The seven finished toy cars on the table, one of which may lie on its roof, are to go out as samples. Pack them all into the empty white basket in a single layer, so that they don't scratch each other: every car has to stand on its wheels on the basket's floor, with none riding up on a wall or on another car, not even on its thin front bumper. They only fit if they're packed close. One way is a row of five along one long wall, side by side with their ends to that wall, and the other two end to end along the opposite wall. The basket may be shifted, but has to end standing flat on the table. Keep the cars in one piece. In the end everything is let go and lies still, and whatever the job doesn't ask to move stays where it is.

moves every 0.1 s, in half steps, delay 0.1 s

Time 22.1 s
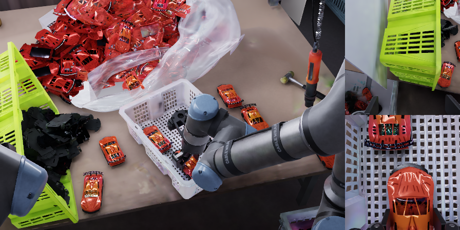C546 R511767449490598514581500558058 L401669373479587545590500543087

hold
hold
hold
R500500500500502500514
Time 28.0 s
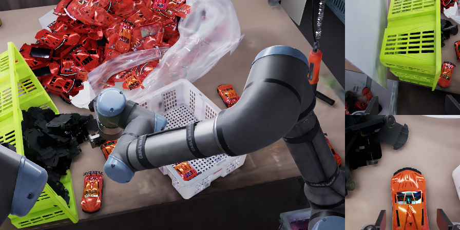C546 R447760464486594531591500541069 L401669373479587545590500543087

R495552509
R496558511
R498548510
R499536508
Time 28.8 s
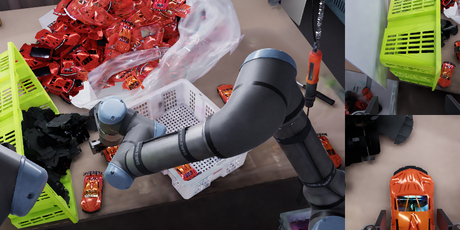C546 R446769465485594531590500543069 L401669373479587545590500543087

hold
hold
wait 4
R500498500500500500460
R500498500500500500460
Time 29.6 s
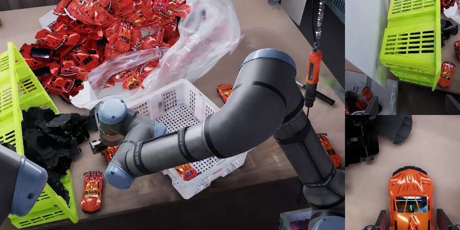C546 R446769465485594531590500543069 L401669373479587545590500543087

R501498498500500500460
hold
R501486496500500500472
R502472494500500500472
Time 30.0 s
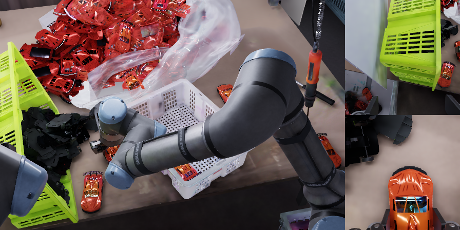C546 R446769465485594531590500543058 L401669373479587545590500543087

R504434489500500500472
R506400485
R509356482500502500490
R512324485500506500490
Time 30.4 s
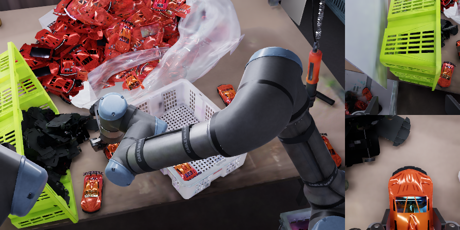C546 R447762464486594530590500543058 L401669373479587545590500543087

R523308496502514501490
R531304508502522501490
R562338533502546501490
R591376554501566503490
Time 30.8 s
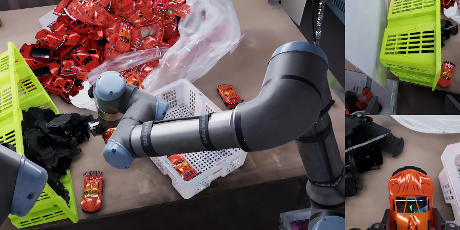C546 R450740464488594532593500537058 L401669373479587545590500543087

R624418580501590503490
R646450595501606503490
R661472605502618501490
R669484608500624500490
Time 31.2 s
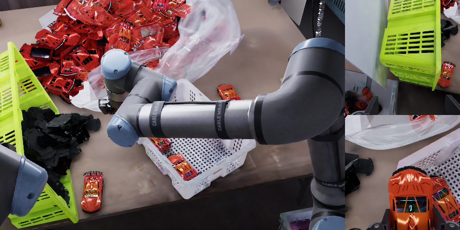C546 R465731473500594534600500499058 L401669373479587545590500543087

R672496609500626500490
R674504610502628501490
R667520605500622500490
R659530600503618499490
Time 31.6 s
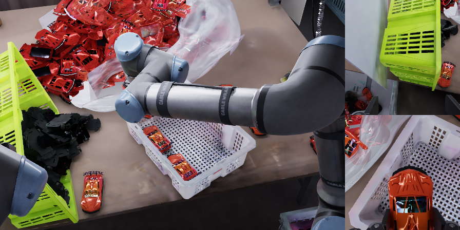C546 R486731486517594529586500449058 L401669373479587545590500543087

R624528578501592498490
R591524559500568500490
R557516537500542500490
R531510520500524500490
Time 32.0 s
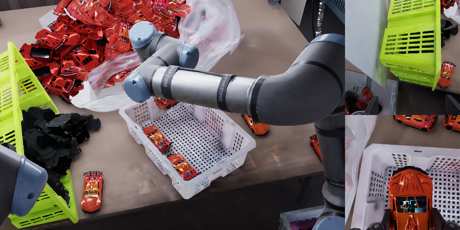C546 R500734495527594521562500421058 L401669373479587545590500543087

R515506510500512500490
R507502505500506500490
R503500503
hold
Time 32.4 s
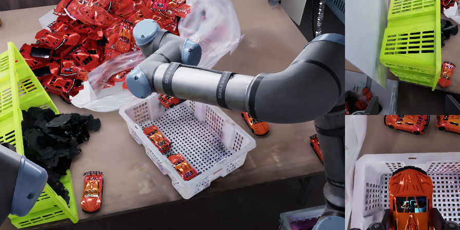C546 R502735496528594520558500418058 L401669373479587545590500543087

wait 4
R498510499
R498522499
R498560499
R498596499
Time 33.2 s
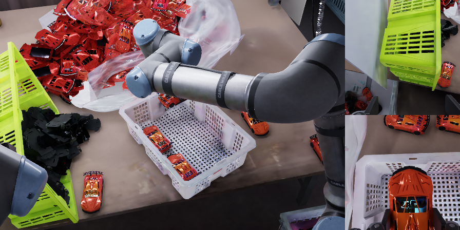C546 R502736497528594520558500418058 L401669373479587545590500543087

R498626499
R498648499
R501644498
R501636498
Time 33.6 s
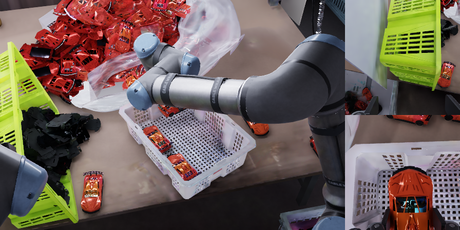C546 R502751497528594520558500418058 L401669373479587545590500543087

R501612496
R501594496
R501566496
R501546498
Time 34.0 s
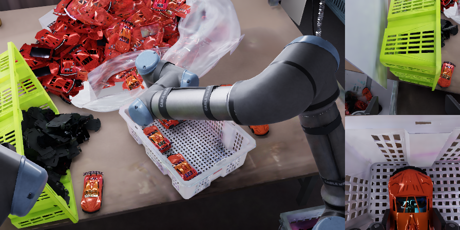C546 R502764497528594520558500418058 L401669373479587545590500543087

R501528498
R501516498
R501510498
R501506498
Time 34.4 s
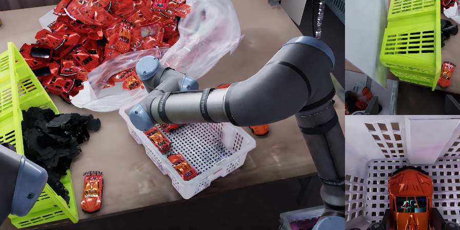C546 R502767497528594520558500418058 L401669373479587545590500543087

R501504498
hold
hold
hold
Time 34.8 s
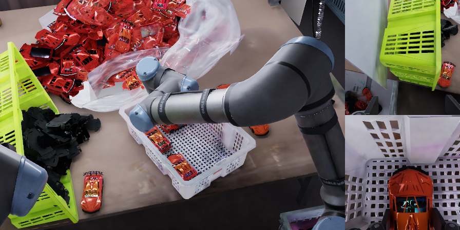C546 R502768497528594520558500418058 L401669373479587545590500543087

R501498498500500500520
R501498498500500500520
R501496498500500500520
R501494498500500500520
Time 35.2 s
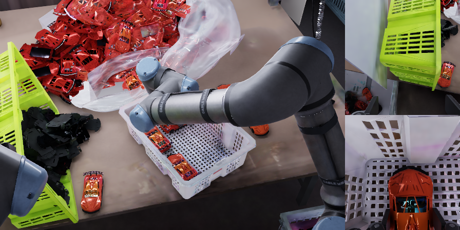C546 R502768497528594520558500418062 L401669373479587545590500543087

R498470499500500500515
R498446499
R493402497
R488366493499496502500
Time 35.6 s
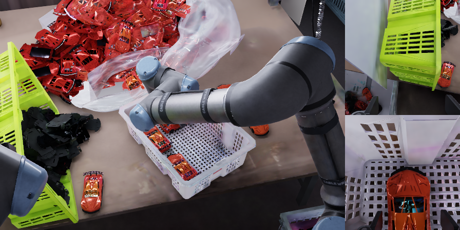C546 R502765496528594519558499418078 L401669373479587545590500543087

R461362462497484503500
R434368432492474505500
R403390396488460508500
R381410370484450509500
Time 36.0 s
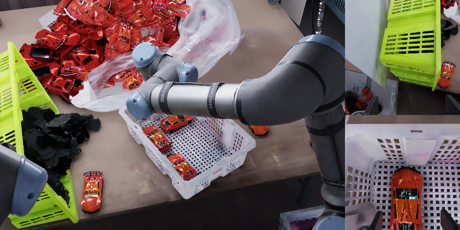C546 R497749491526595519563498423078 L401669373479587545590500543087

R366424352483444511500
R357432342480440512500
R353442336480438512500
R352452334479438511500
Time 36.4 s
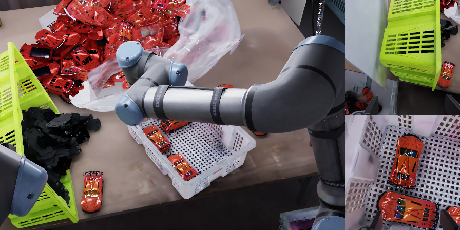C546 R481741474518597517580496440078 L401669373479587545590500543087

R350470333479436511500
R349486330479436511500
R349502330479436511500
R347514330480436512500
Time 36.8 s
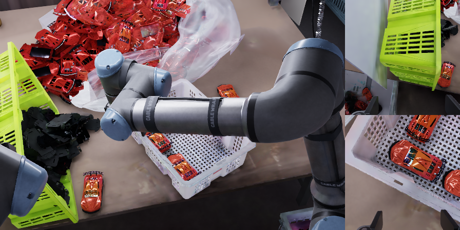C546 R463738454509599511593495463078 L401669373479587545590500543087

R347524330480436512500
R349528330480436512500
R370550354481446510500
R389570376484454509500
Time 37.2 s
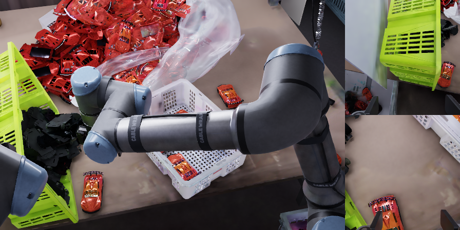C546 R445742434503600505599498489078 L401669373479587545590500543087

R423594415489468506500
R452614447494480504500
R473600470497490503500
R489580485
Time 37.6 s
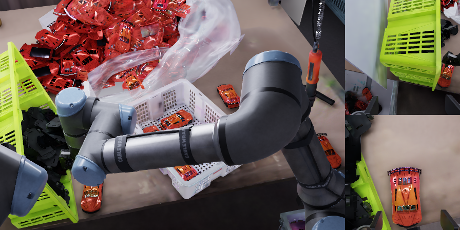C546 R436754424500600500600500502078 L401669373479587545590500543087

R495552492
R497528497
R499514497
R498506499
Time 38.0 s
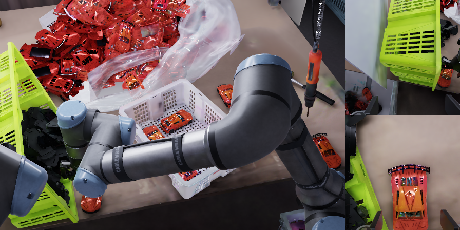C546 R436760423500600500600500502078 L401669373479587545590500543087

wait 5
R500502500
R500508500
R500526500500498500500
R500542500
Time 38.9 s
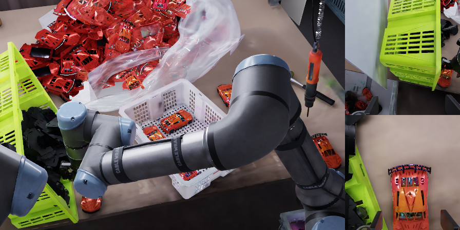C546 R435761423499600500600501502078 L401669373479587545590500543087

R502554501
R502558501
R502548501
R502538501
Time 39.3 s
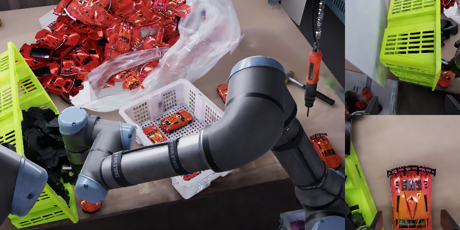C546 R435767423499600500600501503078 L401669373479587545590500543087

R503524499
R503514499
R503508499
R502504501
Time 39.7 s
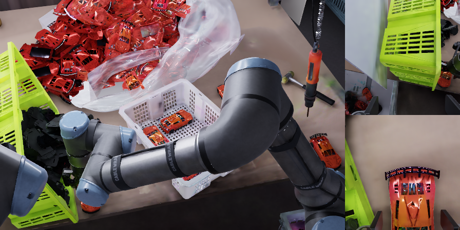C546 R435769423499600500600501503078 L401669373479587545590500543087

hold
hold
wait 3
R502500501500498500460
R500500500500498500460
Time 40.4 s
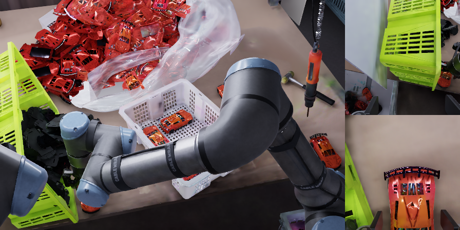C546 R436770423500600500600500503078 L401669373479587545590500543087

R500498500500498500460
hold
R500484500500500500466
R500472500500500500472
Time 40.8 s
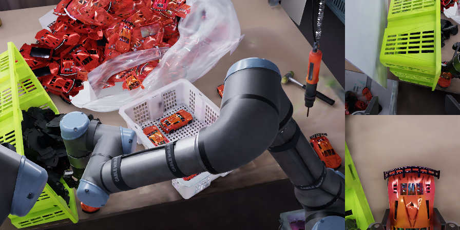C546 R436770423500600500600500504058 L401669373479587545590500543087

R502432501500502500472
R499396502500502500472
R517366517500508500490
R535346531500514500490
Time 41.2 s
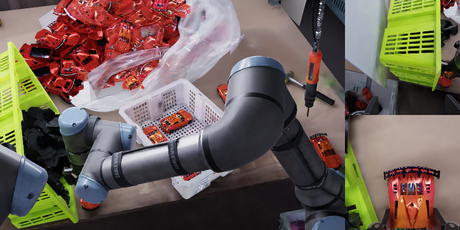C546 R436762423500600500600500504058 L401669373479587545590500543087

R572350558500528500490
R602356580501538503490
R628380601501548503490
R647402612500556500490
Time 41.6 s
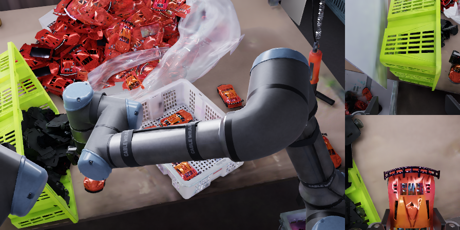C546 R445744430500600500600500492058 L401669373479587545590500543087

R661432622500560500490
R670456627500564500490
R674474631500564500490
R677486635500566500490
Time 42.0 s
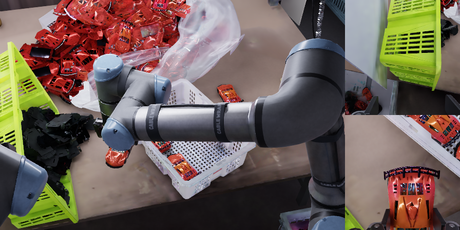C546 R464737445500600500595500467058 L401669373479587545590500543087

R677492635500566500490
R679494635500566500490
R677494635502566501490
R677492635502566501490
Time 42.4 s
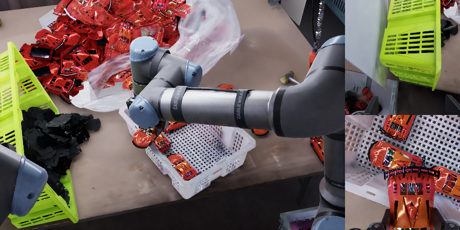C546 R485736462500600500582500443057 L401669373479587545590500543087

R670490627502564501490
R661490622502560501490
R627490594500548500490
R593492570500534500490
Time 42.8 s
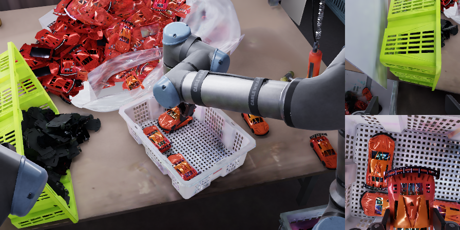C546 R505736477500600500565500424057 L401669373479587545590500543087

R559494542500522500490
R531494525500512500490
R515496512500506500490
R506496507
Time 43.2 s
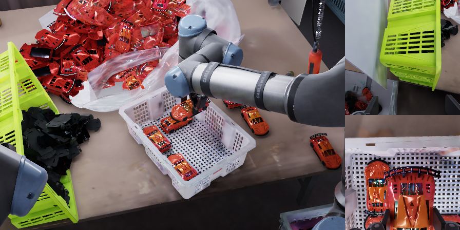C546 R512735482500600500558500419057 L401669373479587545590500543087

R503496503
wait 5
R500512500
R501522498
R501560496
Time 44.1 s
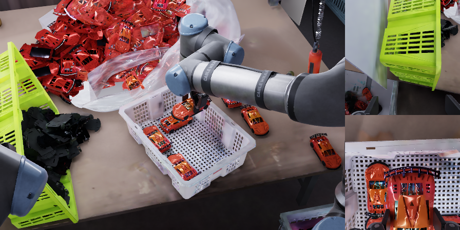C546 R512735482500600500558500418057 L401669373479587545590500543087

R504596495
R504628495
R504650495
R501646496
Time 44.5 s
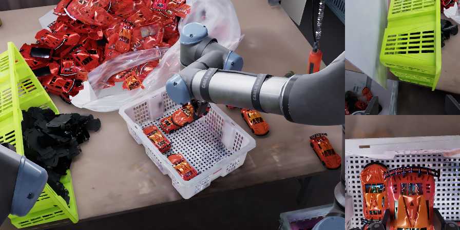C546 R513746482500600500557500418057 L401669373479587545590500543087

R501638496
R501614496
R501594496
R501568496
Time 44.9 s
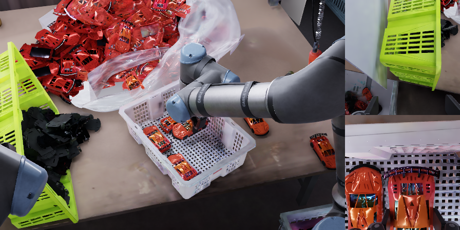C546 R513762482500600500557500418057 L401669373479587545590500543087

R501548496
R501530496
R501518498
R501510498
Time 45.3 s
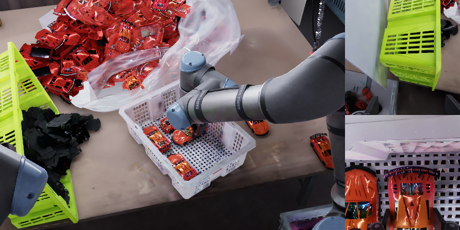C546 R513767482500600500557500418057 L401669373479587545590500543087

R501506498
R501504498
hold
hold
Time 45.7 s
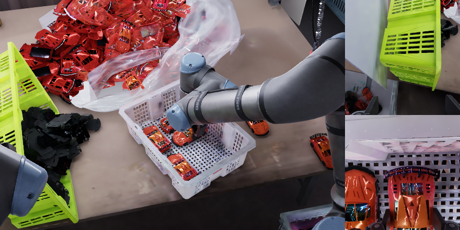C546 R513768482500600500557500418057 L401669373479587545590500543087

hold
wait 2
R500498500500502500514
R500498500500502500505
R499498504507502505505
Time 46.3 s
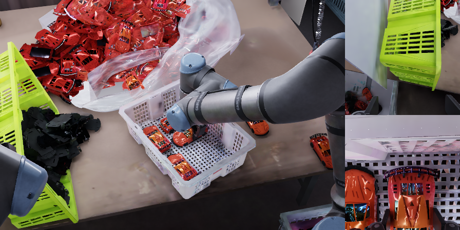C546 R513768482500600500557500418057 L401669373479587545590500543087

R498496506512500509505
R492494516528500522500
R488490525544500532500
R480488535544500532500
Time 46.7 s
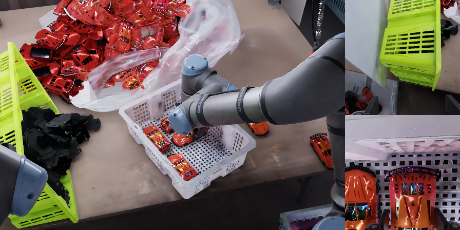C546 R512768483495600507557508418062 L401669373479587545590500543087

R475488544540500528500
R471488549529500520500
R467492552517500511500
R473496543510500506500
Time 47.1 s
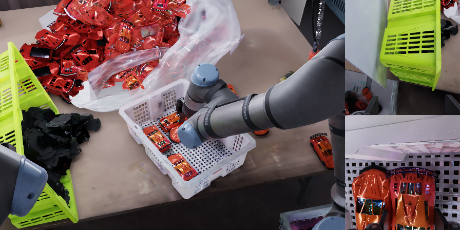C546 R509766488484596522555527421062 L401669373479587545590500543087

R476498536
R484498526
R492500516
R496500511
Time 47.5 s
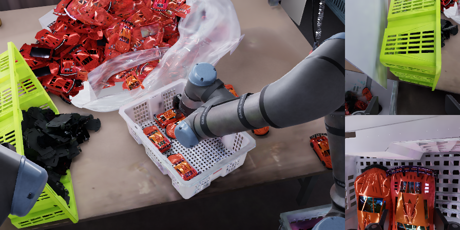C546 R506766491483596524555529422062 L401669373479587545590500543087

R499500508
R500500506
R502500505
R501500503
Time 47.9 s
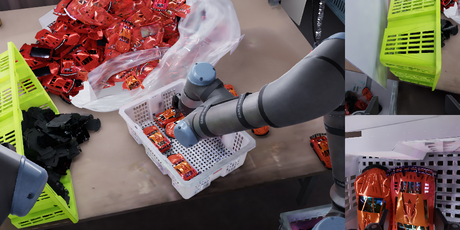C546 R506766492483595524555530422062 L401669373479587545590500543087

hold
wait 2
R501496498498500499515
R503494499498500499515
R505468493498500499515
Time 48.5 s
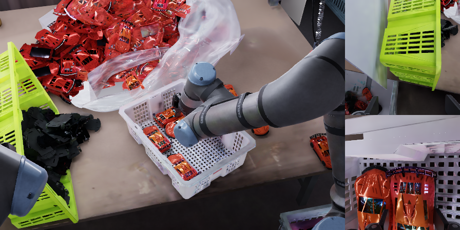C546 R506766492483596524555530422062 L401669373479587545590500543087

R509440488500500500515
R522398481498492499500
R540366475496484499500
R578358470487460495500
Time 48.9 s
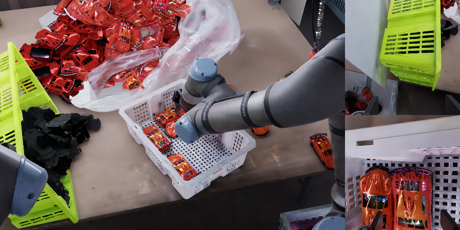C546 R508759491483596524556529422077 L401669373479587545590500543087

R615360469479438492500
R647368469472418489500
R669376467468404488500
R681396480465396486500
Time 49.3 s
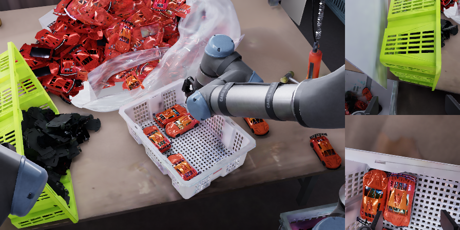C546 R522742488483598510576520438077 L401669373479587545590500543087

R686414490463392486500
R684458524460388487500
R682496551460386487500
R676532576458386486500
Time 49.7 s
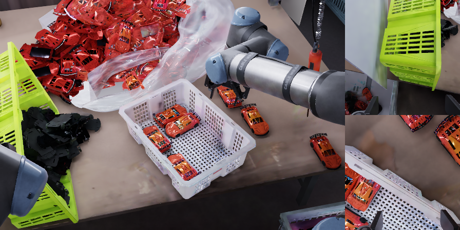C546 R545734489490599489597507476077 L401669373479587545590500543087

R674556593458384486500
R653582582464400488500
R631602567469416490500
R593620538479442494500
